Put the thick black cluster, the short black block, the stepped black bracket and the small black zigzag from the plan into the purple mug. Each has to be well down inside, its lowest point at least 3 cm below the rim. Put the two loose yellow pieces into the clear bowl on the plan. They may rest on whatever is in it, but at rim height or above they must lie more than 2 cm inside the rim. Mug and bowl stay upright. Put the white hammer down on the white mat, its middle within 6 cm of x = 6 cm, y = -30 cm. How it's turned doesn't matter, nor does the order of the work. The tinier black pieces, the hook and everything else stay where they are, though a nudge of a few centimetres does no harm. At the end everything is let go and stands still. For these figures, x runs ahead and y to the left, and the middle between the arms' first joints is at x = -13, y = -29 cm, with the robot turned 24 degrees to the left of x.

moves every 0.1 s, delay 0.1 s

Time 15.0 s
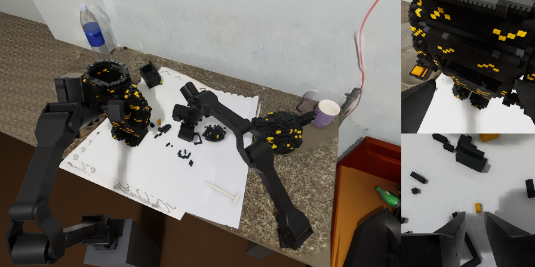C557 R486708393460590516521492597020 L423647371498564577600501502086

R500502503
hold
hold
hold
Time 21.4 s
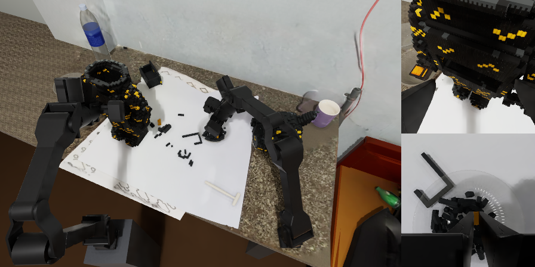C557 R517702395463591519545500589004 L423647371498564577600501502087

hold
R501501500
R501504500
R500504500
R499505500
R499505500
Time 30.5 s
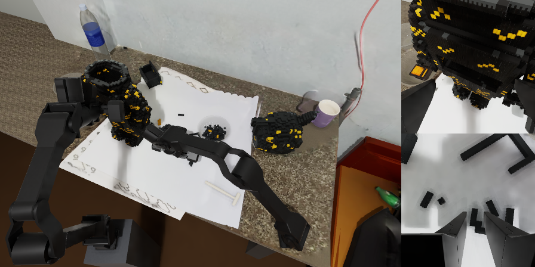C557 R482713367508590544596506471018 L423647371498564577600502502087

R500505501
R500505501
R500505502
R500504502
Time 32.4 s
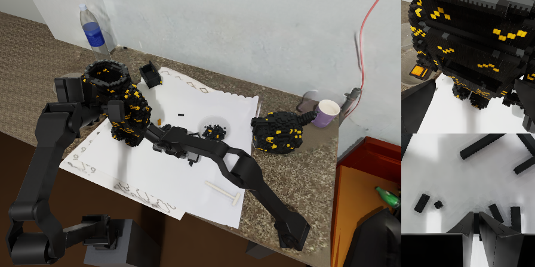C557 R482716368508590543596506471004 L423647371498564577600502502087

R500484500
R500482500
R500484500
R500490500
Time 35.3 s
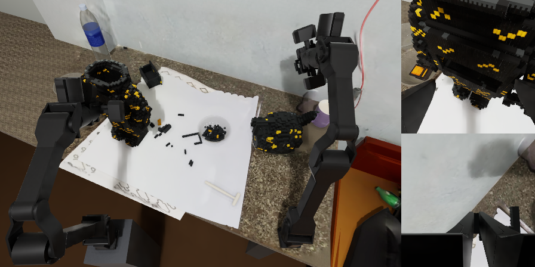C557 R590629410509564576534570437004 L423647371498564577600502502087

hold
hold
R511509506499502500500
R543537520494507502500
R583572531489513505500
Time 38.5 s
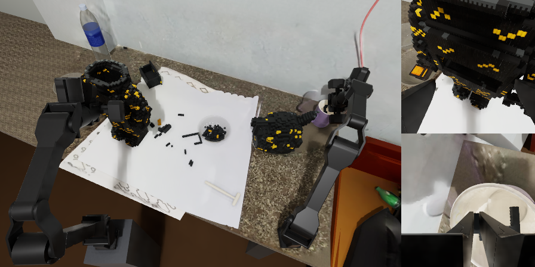C557 R648697417514587548499549413004 L423647371498564577600502502087

R499506500
R499505500
R500506500499500500500
R500505500
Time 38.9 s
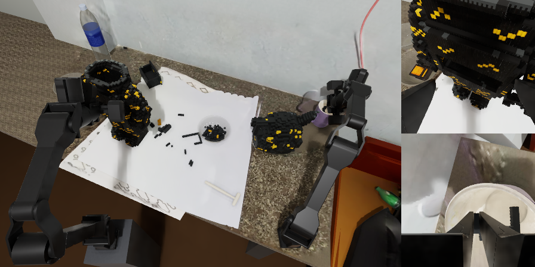C557 R648699417513587547499548412004 L423647371498564577600502502087

R500505501499500501500
R499507500
R499505501499499500500
R499505500
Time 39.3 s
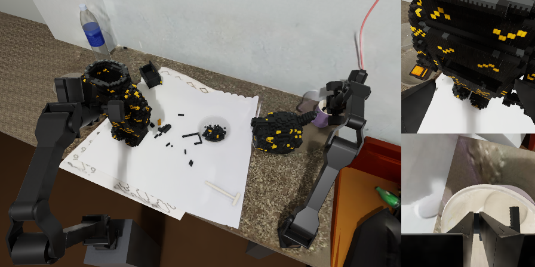C557 R648701417513588546499547412004 L423647371498564577600502502087

R499505501499500500500
R499506500
R500504500
R499502500
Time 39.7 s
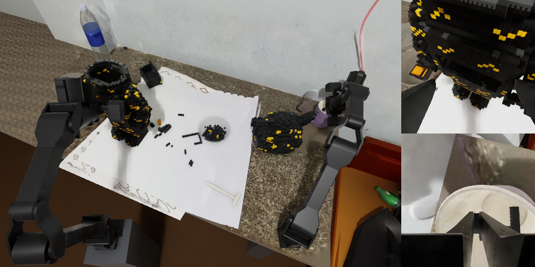C557 R648702417512588546500546411004 L423647371498564577600502502087

hold
hold
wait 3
R500500500499500500514
R500500500499500500508
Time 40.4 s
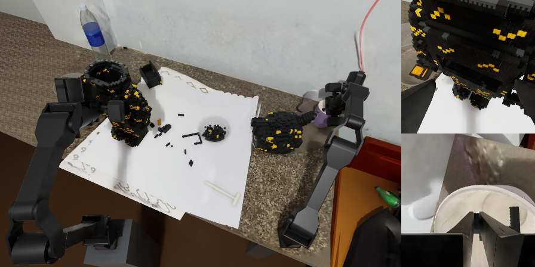C557 R648703417512588545499546411006 L423647371498564577600502502087

hold
hold
R499501500500500500505
hold
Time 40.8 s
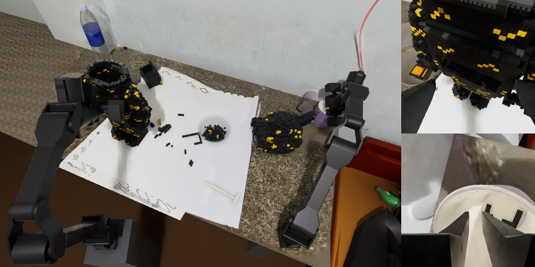C557 R648703417512589545499545411012 L423647371498564577600502502087

hold
hold
hold
R500494500501500500500
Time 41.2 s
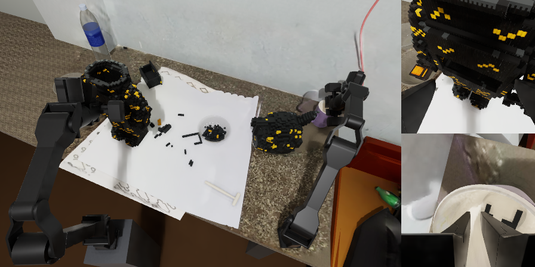C557 R648703417513589545499545411011 L423647371498564577600502502087

R500488500502500500500
R500484499503500499500
R500483499503500499500
R500487499
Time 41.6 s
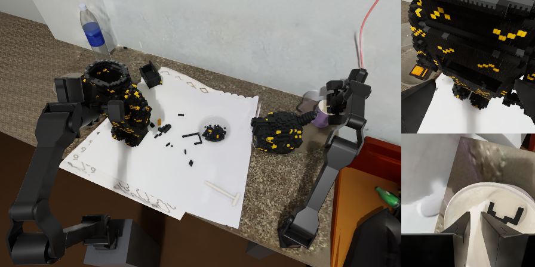C557 R648698417513587547500547412011 L423647371498564577600502502087

R500487499502501500500
R499485499503501499500
R500484499503500499500
R500484500503500499500
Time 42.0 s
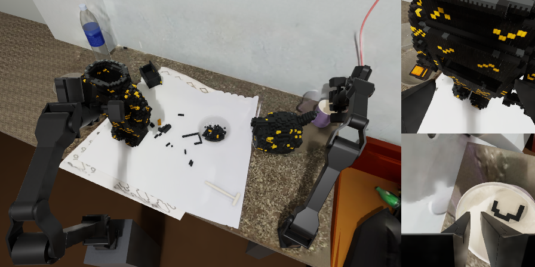C557 R648693417515586550499550414011 L423647371498564577600502502087

R499486500
R499488496
R498488493
R498491493
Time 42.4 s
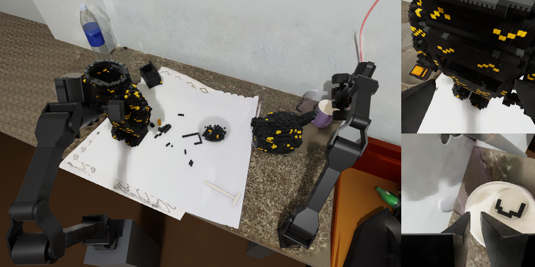C557 R648687416515584551500552415011 L423647371498564577600502502087

R498494497
hold
hold
hold
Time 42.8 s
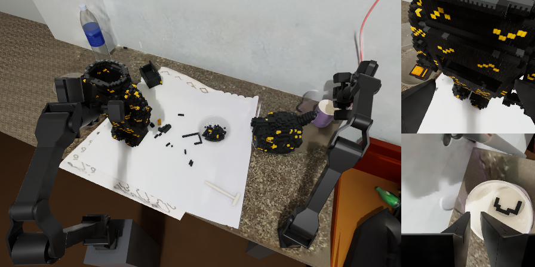C557 R647685415515584551499552415011 L423647371498564577600502502087

hold
R496501503501498500500
R484502510500493498500
R466505518499486496500
R446507527499479493500
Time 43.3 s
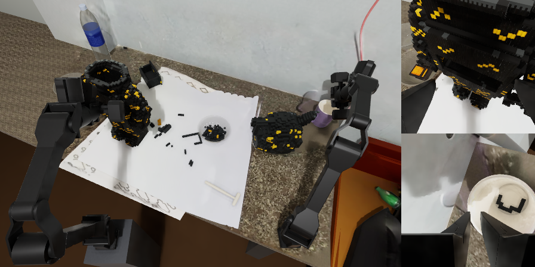C557 R644686417513584552505552415011 L423647371498564577600502502087

R428510531499473491500
R413512533499467489500
R399513531499462487500
R387514525501459486500
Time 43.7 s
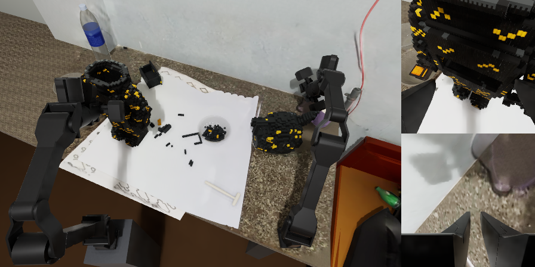C557 R613690429502584555545548425011 L423647371498564577600502502087

R377514517502457485500
R369515507503455485500
R365515495505454485500
R366516483506453485500
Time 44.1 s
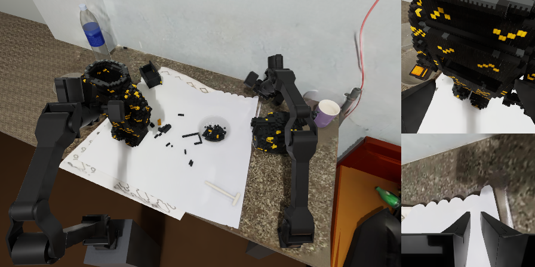C557 R563696434484583553588536469011 L423647371498564577600502502087

R369517471507454486500
R375516461508455487500
R385515453509458488500
R397514448509461490500
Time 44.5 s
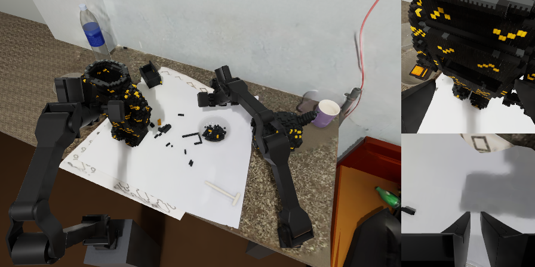C557 R511703421467583545593520532011 L423647371498564577600502502087

R411513447509465491500
R427511450508470493500
R443509456506476494500
R460507467505483496500
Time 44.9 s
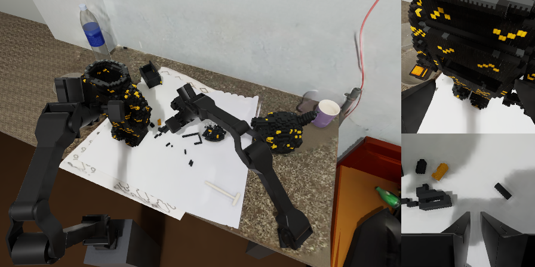C557 R477708401456582536568505573011 L423647371498564577600502502087

R477503481503490498500
R492502493501496499500
hold
hold
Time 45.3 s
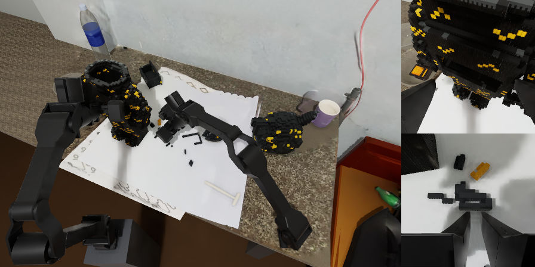C557 R469709394454582533559501581011 L423647371498564577600502502087

hold
hold
hold
R499503501500500500540
R497505502500500500540
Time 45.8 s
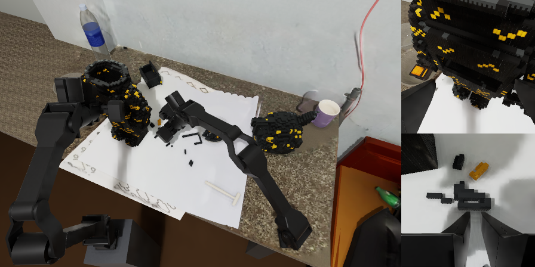C557 R469709394454582533559501581018 L423647371498564577600502502087

R496506503500500500527
R497505503500500500505
R498504502
R498504501
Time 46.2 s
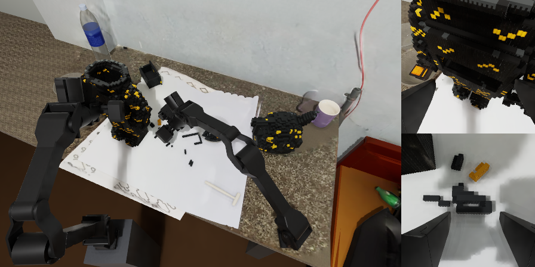C557 R468711395454582533559501581052 L423647371498564577600502502087

R498504501
R497503502
R498503502
R498504502
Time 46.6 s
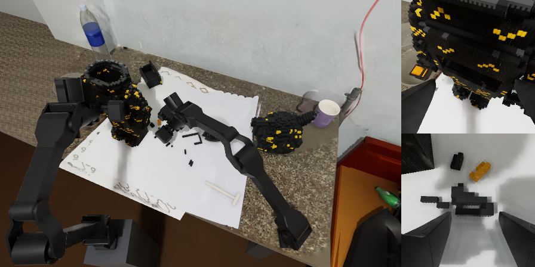C557 R467713396454582533559501581052 L423647371498564577600502502087

R498504501
R498504501
R497503501
R498503502
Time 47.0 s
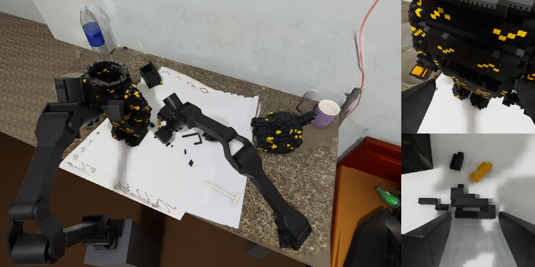C557 R467714396454582533558501581052 L423647371498564577600502502087

R498504501
R498504501
R498502500
hold
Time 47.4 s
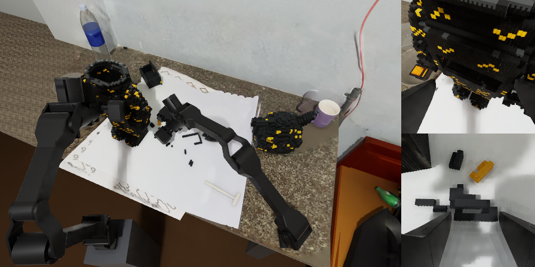C557 R466716396454582533558501581052 L423647371498564577600502502087

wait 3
R500500501500500500494
R500500500500500500494
R500500500500500500488
R500500500500500500488
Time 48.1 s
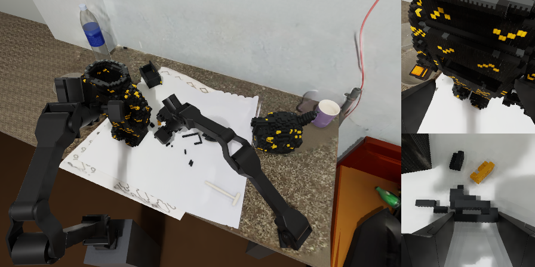C557 R466716396454582533558500581043 L423647371498564577600502502087

R500500500500500500488
R500500500500500500488
R501500500500500500488
R500500500500500500494
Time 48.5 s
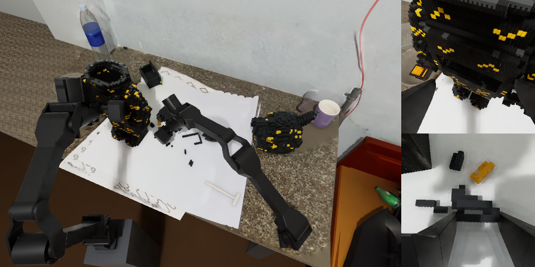C557 R466716396454582533558500581039 L423647371498564577600502502087

R500500500500500500494
R501494500500500500494
R502488499500500500504
R502489499
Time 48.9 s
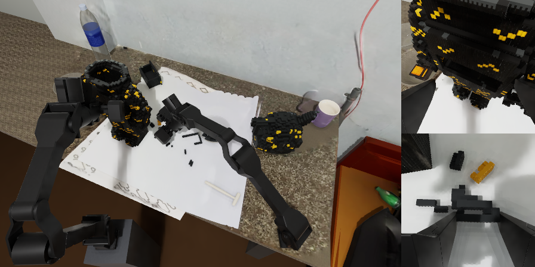C557 R466715396454582533558500581039 L423647371498564577600502502087

R504488499
R506488499
R508487499
R505492499
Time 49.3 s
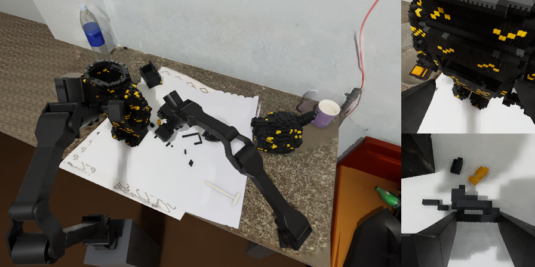C557 R468710396454582533559500581039 L423647371498564577600502502087

R502498499
hold
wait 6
R506499506501501499500
R525495522503502497500
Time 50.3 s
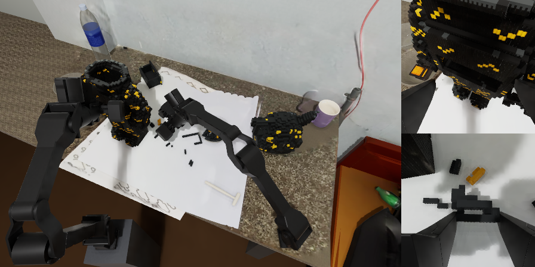C557 R469709396454582533559500581039 L423647371498564577600502502087

R551490544507504495500
R579485562511507492500
R604480570513509488500
R626477570513510484500
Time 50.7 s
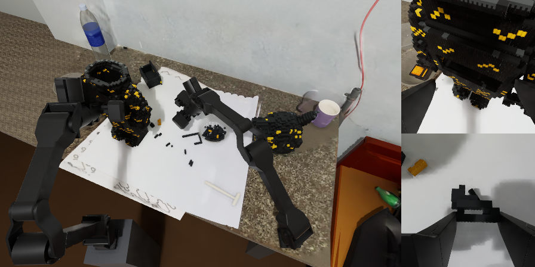C557 R492704415463582544563487577039 L423647371498564577600502502087

R644474563512510482500
R656473549511511480500
R662472532508512478500
R659474515505512477500
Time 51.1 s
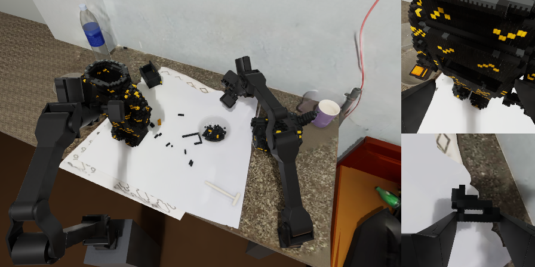C557 R550694438490579560566460563039 L423647371498564577600502502087

R649475499502511478500
R632477487500510481500
R609481480498508484500
R580486481498506488500
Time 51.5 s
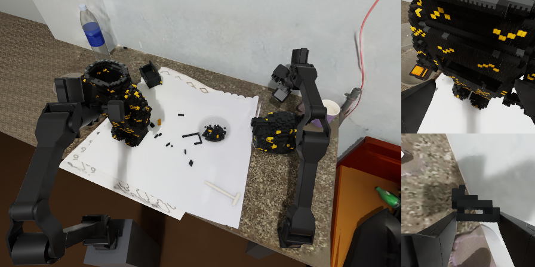C557 R608684437521576562560440553039 L423647371498564577600502502087

R546491487499504493500
R517497495499501497500
R502500499
hold
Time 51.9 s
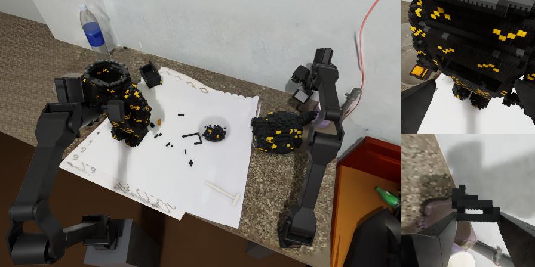C557 R625681433530575559557436552039 L423647371498564577600502502087

hold
hold
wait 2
R526500481495503497500
R570500443485507493500
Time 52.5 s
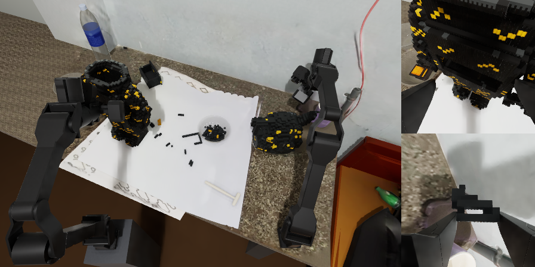C557 R626681432530575558556436553039 L423647371498564577600502502087

R581500429481508492500
R546501457488505496500
R508501490497500499500
R495500503
